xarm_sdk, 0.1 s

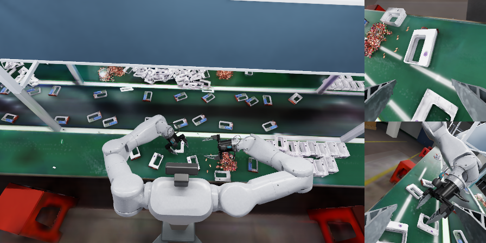R 316 -132 224, 0 96 -30, 87 15 47, 82. L 370 -3 67, -30 -55 -78, -48 79 -38, 82. Camera -147 10 1258, 52 -1 -85, 3 -100 3
right.set_servo_cartesian([316.1, -132.5, 223.7, 122.0, -56.1, 152.8])
right.set_gripper_position(845)
left.set_servo_cartesian([370.2, -2.7, 66.6, -154.0, -30.2, -162.6])
left.set_gripper_position(844)

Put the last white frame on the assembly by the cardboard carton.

right.set_servo_cartesian([316.0, -132.3, 223.7, 122.0, -56.1, 152.7])
right.set_gripper_position(850)
left.set_servo_cartesian([400.9, -1.1, 55.6, -167.8, -14.4, -171.4])
left.set_gripper_position(850)
